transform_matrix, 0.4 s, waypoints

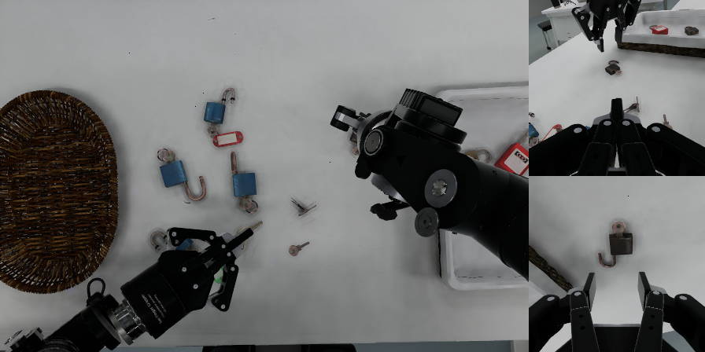R 453 -142 79, 33 -10 -94, 40 91 4, 48. L 301 46 111, 57 -76 -31, -82 -54 -20, 0. Camera 311 5 703, 12 2 -99, 1 -100 -2
right matrix: -0.853 0.403 0.331 0.453 0.391 0.914 -0.103 -0.142 -0.344 0.041 -0.938 0.079; gripper: 0.048
left matrix: 0.017 -0.819 0.573 0.301 -0.367 -0.538 -0.759 0.046 0.930 -0.197 -0.310 0.111; gripper: 0.000

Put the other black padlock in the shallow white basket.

right matrix: -0.864 0.379 0.331 0.454 0.368 0.925 -0.099 -0.134 -0.344 0.036 -0.938 0.052; gripper: 0.049
left matrix: 0.018 -0.819 0.573 0.301 -0.367 -0.539 -0.758 0.046 0.930 -0.197 -0.310 0.111
